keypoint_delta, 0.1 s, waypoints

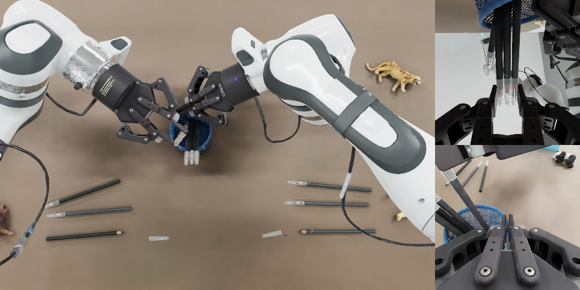R -64 779 167, -83 47 -30, -34 -1 94, 6. L -68 697 103, 78 16 -60, 62 -22 75, 29. Camera 883, 1 99 12, 100 -1 0

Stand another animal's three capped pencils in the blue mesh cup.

R500502502498500503502500493 L503518501479514476514502520
